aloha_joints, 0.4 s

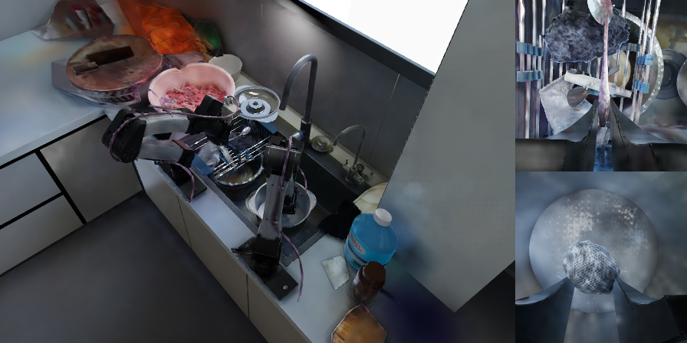R joints 35 119 29 31 -4 -6, 241 -51 83, 38 35 -86, 68 -74 0, 44. L joints 7 45 15 -17 2 1, 213 250 236, 67 4 -74, 8 -100 2, 12. Camera -351 -604 1328, 40 47 -78, 76 -65 0
[0.116, 0.790, 0.259, -0.303, 0.037, 0.013, 0.14, 0.615, 2.080, 0.499, 0.548, -0.061, -0.108, 0.50]

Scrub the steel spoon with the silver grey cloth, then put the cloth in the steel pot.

[0.125, 0.832, 0.217, -0.296, 0.008, 0.001, 0.00, 0.612, 2.076, 0.495, 0.552, -0.064, -0.106, 0.44]
